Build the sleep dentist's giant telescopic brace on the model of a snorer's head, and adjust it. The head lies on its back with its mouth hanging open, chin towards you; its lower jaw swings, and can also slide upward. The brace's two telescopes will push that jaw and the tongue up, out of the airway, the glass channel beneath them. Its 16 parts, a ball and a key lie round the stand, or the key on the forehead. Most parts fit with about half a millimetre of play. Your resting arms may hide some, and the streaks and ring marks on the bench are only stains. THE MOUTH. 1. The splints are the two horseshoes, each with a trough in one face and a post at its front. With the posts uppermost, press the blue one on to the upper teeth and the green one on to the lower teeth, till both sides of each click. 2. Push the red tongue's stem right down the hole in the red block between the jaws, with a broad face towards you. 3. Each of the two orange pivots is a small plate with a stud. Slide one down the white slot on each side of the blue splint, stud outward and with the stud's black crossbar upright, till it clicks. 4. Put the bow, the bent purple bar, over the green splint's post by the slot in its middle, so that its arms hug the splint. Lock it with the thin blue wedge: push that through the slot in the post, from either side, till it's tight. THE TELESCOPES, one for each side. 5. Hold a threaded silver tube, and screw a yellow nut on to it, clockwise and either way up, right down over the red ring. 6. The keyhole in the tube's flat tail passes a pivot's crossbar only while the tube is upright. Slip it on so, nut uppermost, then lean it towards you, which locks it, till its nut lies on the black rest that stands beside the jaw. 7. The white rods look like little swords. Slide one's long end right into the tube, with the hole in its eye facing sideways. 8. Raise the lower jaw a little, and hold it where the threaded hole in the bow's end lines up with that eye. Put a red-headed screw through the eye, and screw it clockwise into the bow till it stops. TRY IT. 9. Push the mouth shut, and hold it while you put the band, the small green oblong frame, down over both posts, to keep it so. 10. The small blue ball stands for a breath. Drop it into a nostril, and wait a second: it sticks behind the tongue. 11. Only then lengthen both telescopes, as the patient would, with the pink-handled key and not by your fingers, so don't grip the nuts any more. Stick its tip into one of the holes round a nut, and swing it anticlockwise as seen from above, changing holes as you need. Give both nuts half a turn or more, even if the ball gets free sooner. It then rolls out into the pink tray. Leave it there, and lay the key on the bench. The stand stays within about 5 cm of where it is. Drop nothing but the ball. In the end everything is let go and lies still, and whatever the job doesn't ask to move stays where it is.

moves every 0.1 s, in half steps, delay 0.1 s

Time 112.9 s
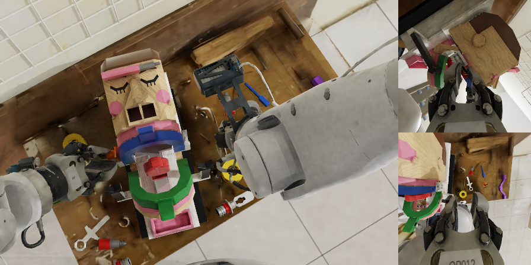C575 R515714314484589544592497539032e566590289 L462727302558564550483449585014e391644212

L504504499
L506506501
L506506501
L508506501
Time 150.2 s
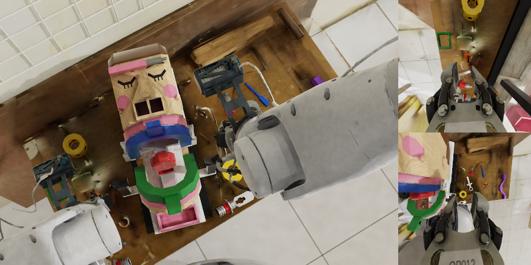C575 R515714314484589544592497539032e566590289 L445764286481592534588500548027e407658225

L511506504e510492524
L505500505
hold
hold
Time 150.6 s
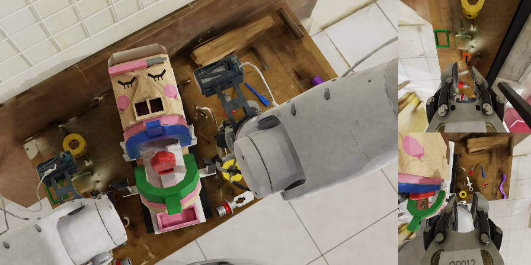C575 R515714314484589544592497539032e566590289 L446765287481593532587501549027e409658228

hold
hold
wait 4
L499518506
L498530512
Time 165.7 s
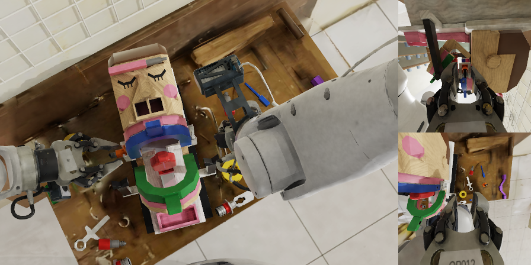C575 R515714314484589544592497539032e566591289 L466736303588542523476498597027e409653233

R515524509496514501500 L469486492
R529550518491528502500 L444474486
R522540512494520501500 L453482489
R522540512494520501500 L483492495
R527552517491528502500 L501498496
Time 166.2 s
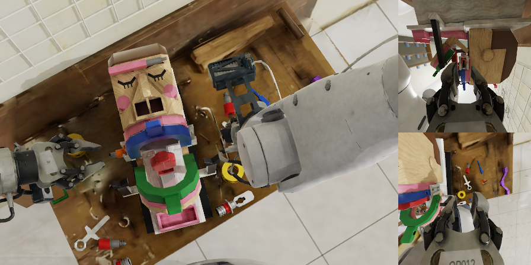C575 R519721316490590542597499526032e568597292 L458733302588542523475498597027e405650231

R535564521489534502500
R535566521489536502500e525568517
R535566521491536502500e528570515
R535566519489536502500
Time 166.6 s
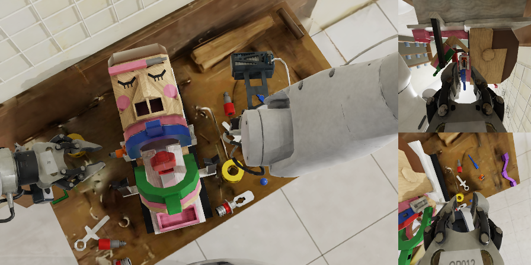C575 R526733320497593537600502503032e570607294 L458733302588541523475498597027e405650231

R521540510494520501500
R522538514496520501500
R527552517492528501500
R537564521489534502500
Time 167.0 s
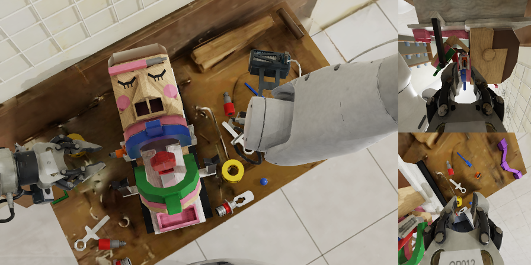C575 R531742323503595532599502484032e573616296 L458733301588541523476499597027e405650231

R533564520489534502500e516566499
R520540514496522501500e514544499
R519536510496520501500 Le501490508
R518538511494522501500 Le500490510
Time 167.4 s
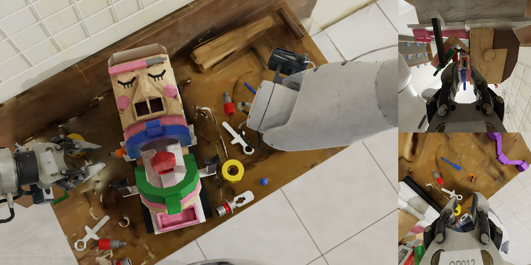C575 R537753326508596526594502465032e575626296 L458733301588541523475499597027e405650232

R524540513494522501500
R513522506496512501500 L504500499
R511518506498510500500 L506498501
R511520506498510500500 L504498503
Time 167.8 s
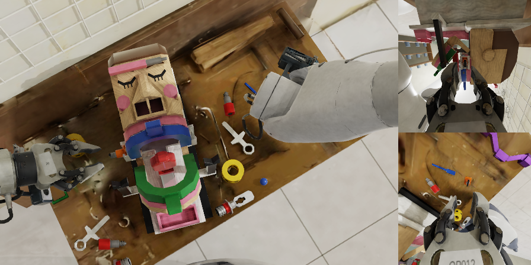C575 R540759328510597521588501453032e575632295 L458733301588542522476499597027e405649233

R511520504496510499500
R508516503496508501500
R507514505498508502500e507518495
R508514503498508500500
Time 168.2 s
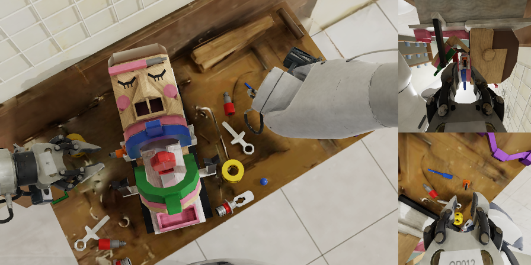C575 R542762329511598519586501448032e574635295 L458733301588542523476499597027e405649233

R508514501498508500500
R506512503498506500500
R506510501
R502504500
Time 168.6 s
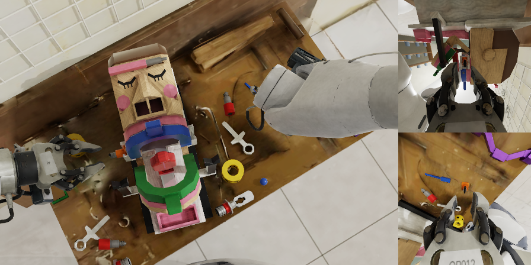C575 R544764330512598517583500445032e575638294 L458733301588541523476499597027e405649233

hold
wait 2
R502518500498506500500
R504532503498508500500
R504536501500508500500
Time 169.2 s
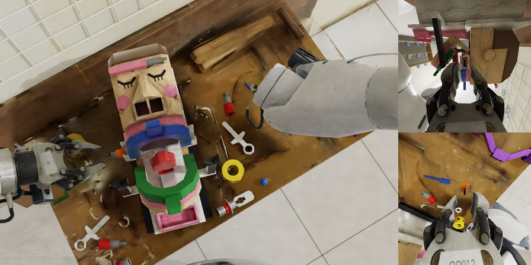C575 R544766330512598516582500443032e574639294 L458733301588541523476499597027e405649233

R504526501500506500500
R502520502
R499518504
R499518504
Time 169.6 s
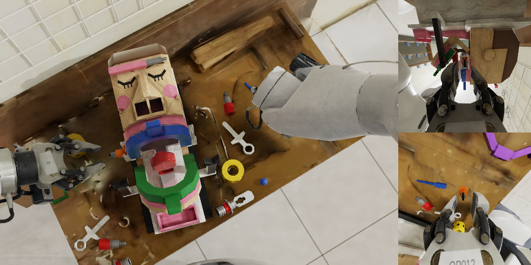C575 R545771330513598515580499440032e572644292 L458733301588541523476499597027e405649233

R499516504
R501516504
R502516502
R504512503
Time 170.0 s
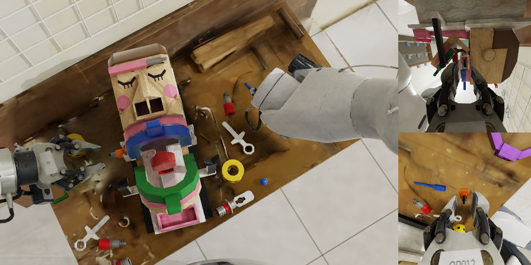C575 R545775331513598515580499440032e570647291 L458733301588541523476499597027e405649233

R502506502
hold
hold
hold
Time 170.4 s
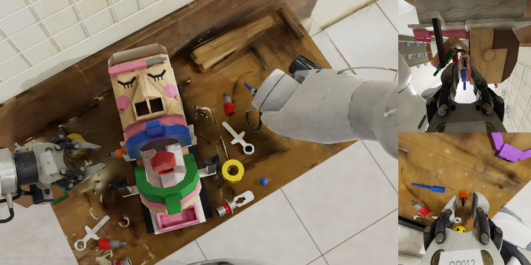C575 R545776331513598515580499440032e570648291 L458733301588541523476499597027e405649233

hold
hold
R500500500500500500468
R500500500500502500468
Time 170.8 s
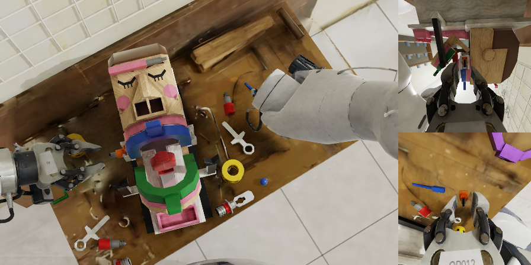C575 R545776331513598516580499440026e570648291 L458733301588541523476499597027e405649233

R500500500500502500481
R500500500500500500488
R500500500500500500488
R500500500500500500488
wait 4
R497468495
R494438491
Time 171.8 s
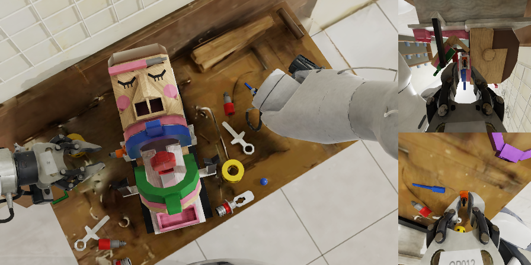C575 R545775331513598516580499440013e571647291 L458733301588541523476499597027e405649233

R479422490494504511490
R468426486486508520490
R468442486483510525490
R467456490481510527490e547482497
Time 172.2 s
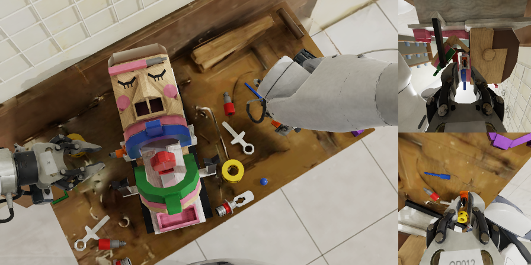C575 R541762328504599509577503437013e578637294 L458733301588541523476499597027e405649233

R469462490481512527490e544492494
R467464490480514529490
R470464488480512529490
R471464491483512527490
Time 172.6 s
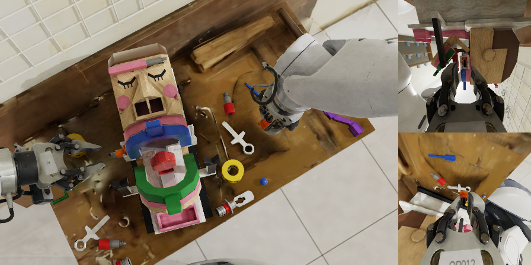C575 R533754324481598494570509429013e586635293 L458733301588541523476499597027e405649233

R471462493483512527490
R469462492481512527490
R471464493481512527490
R471466491481512527490
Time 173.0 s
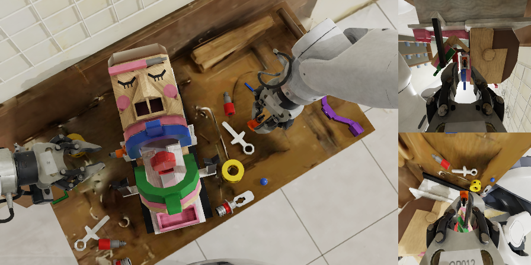C575 R527748322463592485563512423013e590634292 L458733301588541523476499597027e405649233

R474468489481512527490
R472466489481512527490
R472466489481512527490
R472466489480512529490
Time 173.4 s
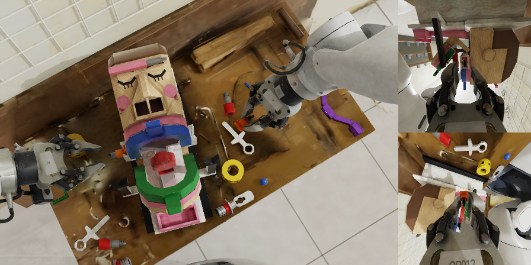C575 R521741320444580477554514417013e593636291 L458733301588541523476499597027e405649233

R472468489478512529490
R472468489479512527490
R472468489481512527490
R472466489481512527490e510526488
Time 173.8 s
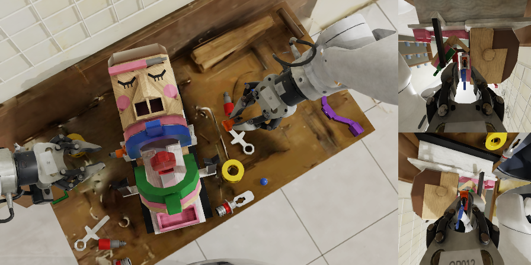C575 R514734317427563472544511411013e594639289 L458733301588541523476499597027e405649233

R472468489481512527490
R470466488478512529490
R472466489478512529490
R472468489479512527490
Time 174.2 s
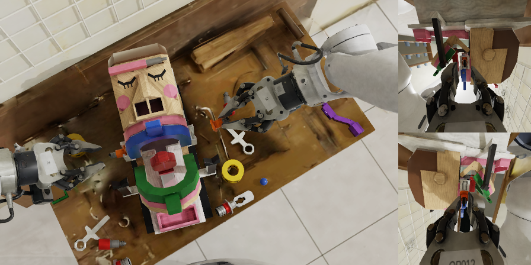C575 R508727315414542471535507406013e595645287 L458733301588541523476499597027e405649233

R468470486481512527490
R464470485481510527490
R474488489489506516490
R485504495495502505490
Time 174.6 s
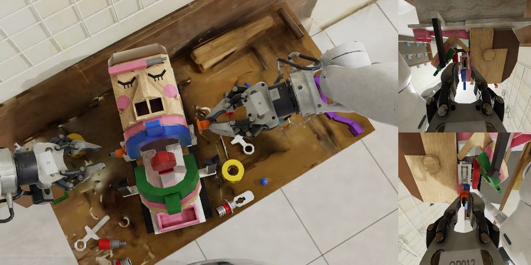C575 R502721313406523474527500404013e594649286 L458733301588541523476499597027e405649233

R490508498
R488506500
R488506498
R492502501
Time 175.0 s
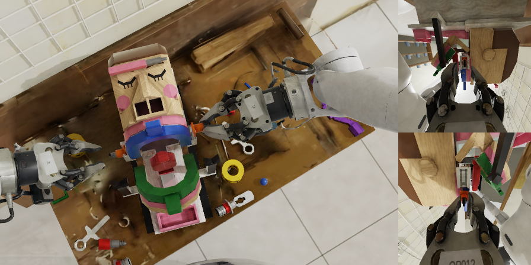C575 R499723312406521474527499404013e592651286 L458733301588541523476499597027e405649233

hold
hold
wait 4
R502506500500502498490
R502512500501502492490
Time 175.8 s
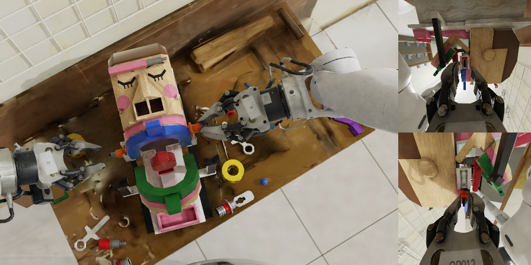C575 R499723312406521474526499403013e591652286 L458733301588541523476499597027e405649233

R502514500501500494490
R500510500
R500512500
R502512498
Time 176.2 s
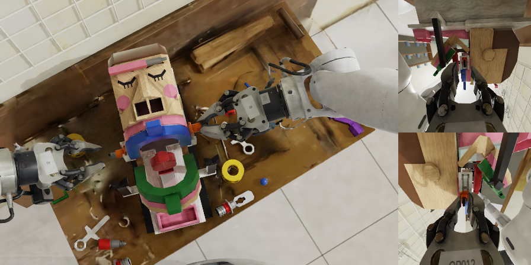C575 R499725313406523475525499403013e591652286 L458733301588541523476499597027e405649233

R503510496
R503510494
R503512494
R503512494
R501512494
R501512496
R501518496
R503524496
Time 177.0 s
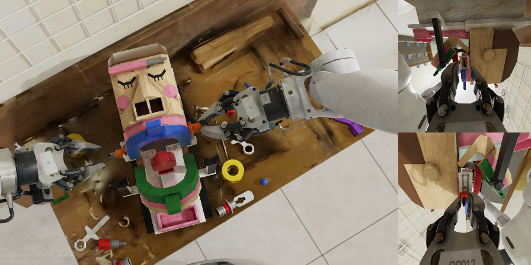C575 R499725313406522475525499403013e590653286 L458733301588541523476499597027e405649233

R503524494
R503522494
R503520492501498494490
R503520492501498494490
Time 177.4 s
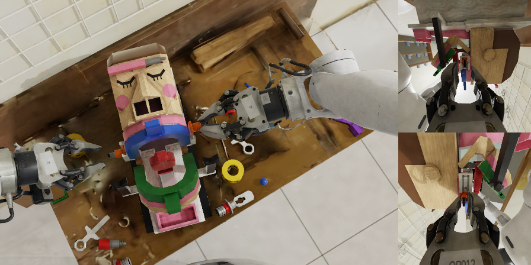C575 R498725313405521475525499403013e590653286 L458733301588541523476499597027e405649233

R503518492
R501518492
R501518492
R501518492
R501518492
R501516492
R501516492
R501516492
R501516492
R501516492
R501516492
R501506492
R501496492
R501492494502502480490
R501488496504506468490
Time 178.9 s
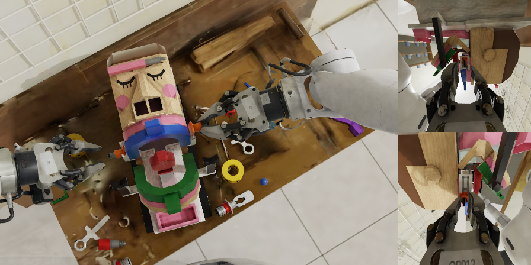C575 R499726313407526476525498403013e591652286 L458733301588541523476499597027e405649233

R501484496504502480490
R499486496
hold
hold
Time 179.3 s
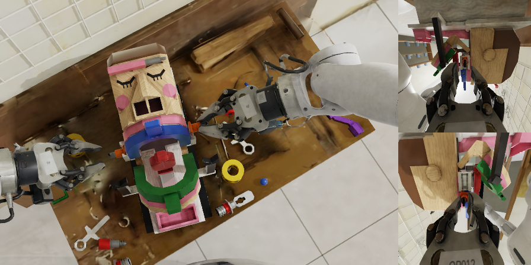C575 R499724312410537478523497403013e597646286 L458733301588541523476499597027e405649233

hold
R502502498500500500490
R502504498502502502490
R500508498
R501510496
R500508500
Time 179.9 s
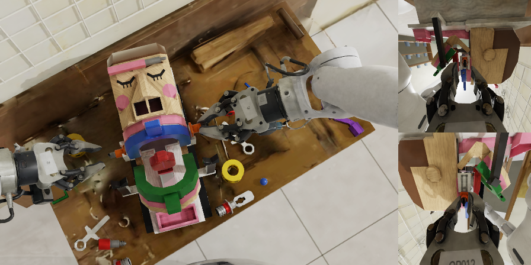C575 R499725312409536479522498402013e597646286 L458733301588541523476499597027e405649233

R500508502
R500506500
R500504498
hold
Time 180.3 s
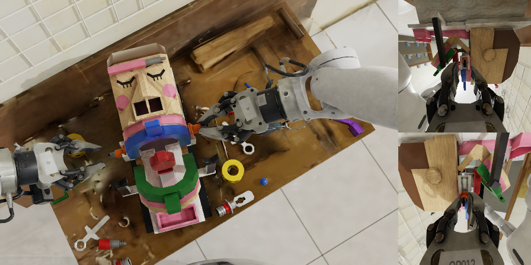C575 R499726312409536479522498402013e596647286 L458733301588541523476499597027e405649233

hold
R500506498
R500510498
R500512500
R500512500
R500508498
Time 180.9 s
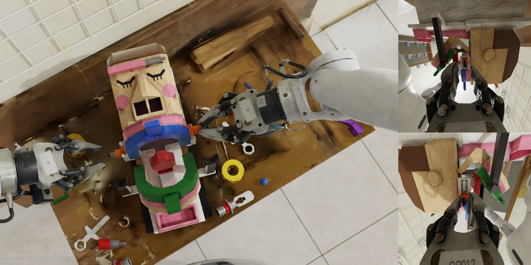C575 R499728312409536479522498402013e595648286 L458733301588541523476499597027e405649233

R500504498
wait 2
R500514498
R500522498
R500522500
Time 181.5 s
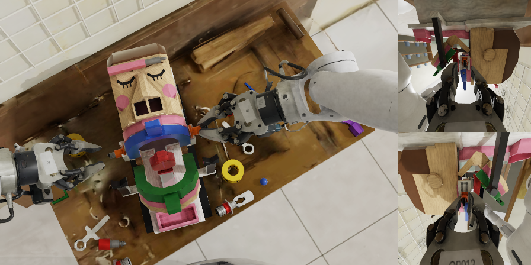C575 R499729312409536479522498402013e594649286 L458733301588541523476499597027e405649233

R500518500
R500516498
R500516498
R500512498
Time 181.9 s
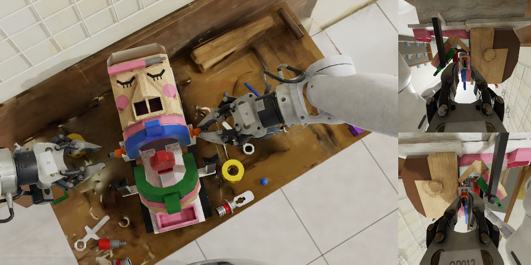C575 R499733312409536479522498402013e592651286 L458733301588541523476499597027e405649233

R500512498
R500514498
R500512498
R500506498
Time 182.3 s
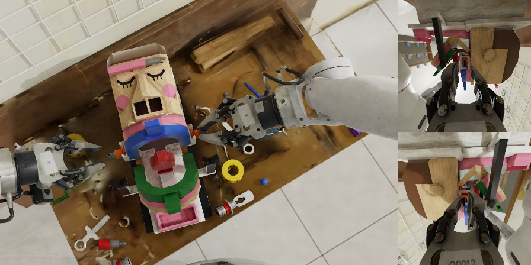C575 R499735312409535479521498402013e591653286 L458733301588541523476499597027e405649233

R500506498
R500506498
R500506498
R502506498
R502506498
R500506498
R500506498
R500506498
R500506498
R503506496
R503506496
R500506498
R500506498500500498516
R500506498500500498516
R500504498500500500513
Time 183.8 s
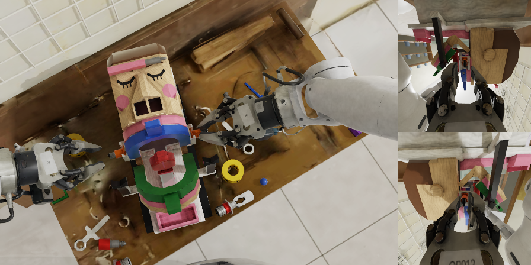C575 R499736312409536479521498402025e590653285 L458733301588541523476499597027e405649233

hold
hold
hold
hold
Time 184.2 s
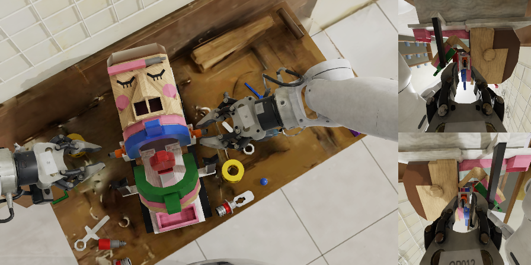C575 R499735312409536479522498402027e592653285 L458733301588541523476499597027e405649233

R530494505498502498500
R559486511499504496500
R557488512
R551504509496512489500
R558520507493522480500
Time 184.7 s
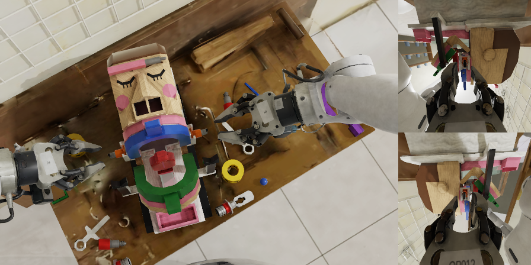C575 R508735314409539482518497402027e597650284 L458733301588541523476499597027e405649233

R544514504496516487500
R540512501494514487500
R552520507493522480500
R544514506496516487500e539496477
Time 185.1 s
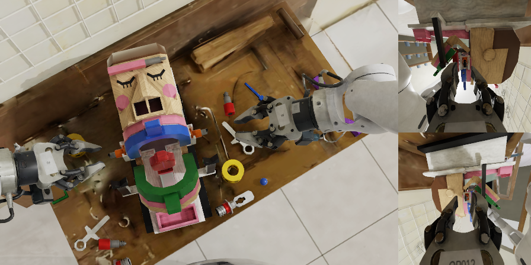C575 R518739315413549493504492400027e605647281 L458733301588541523476499597027e405649233

R540514501496516489500e537500474
R552520505493522482500
R540516503494516487500
R538512503496516487500
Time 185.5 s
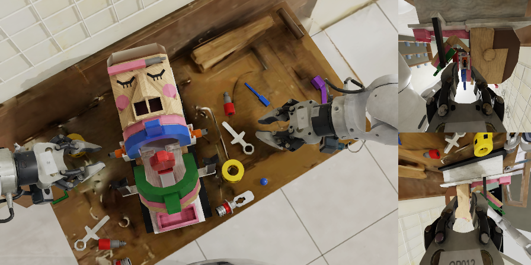C575 R528743317419559502489489401027e613645277 L458733301588541523476499597027e405649233

R553520508495522483500
R542514504496516487500
R540514503496516487500
R553520508493522482500
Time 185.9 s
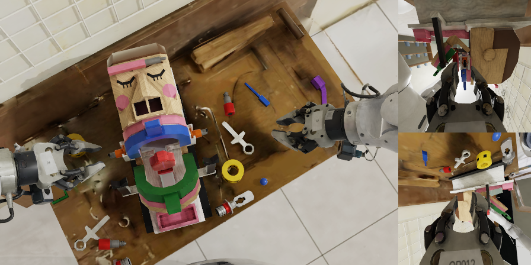C575 R537747318427567510476488404027e617643274 L458733301588541523476499597027e405649233

R542514506494516487500
R540514503496514487500e518500481
R553520508495522481500e520502477
R542516504496518487500
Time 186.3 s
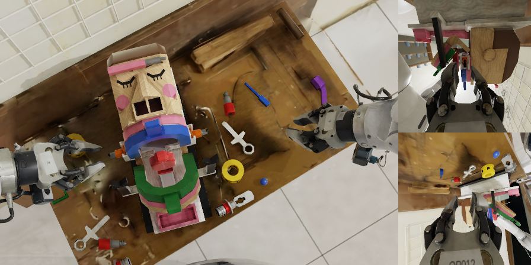C575 R549752320440578518459489409027e621642270 L458733301588541523476499597027e405649233

R536514503496516489500
R553522508493522482500
R542516504494516487500
R540514503496516487500
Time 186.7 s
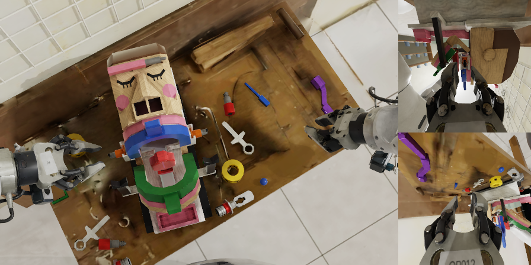C575 R557755321449583522449491415027e623642268 L458733301588541523476499597027e405649233

R554522504495522481500
R540516501496514487500
R539518499494514487500e507512485
R558524505493524480500e505516485
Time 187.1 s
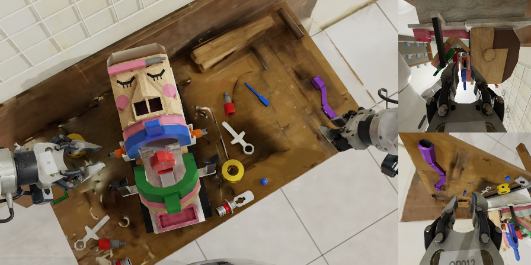C575 R566759321462589525438495422027e624642267 L458733301588541523476499597027e405649233

R542516506496518487500
R534514504496514489500
R542516506496516487500
R544518506496516487500
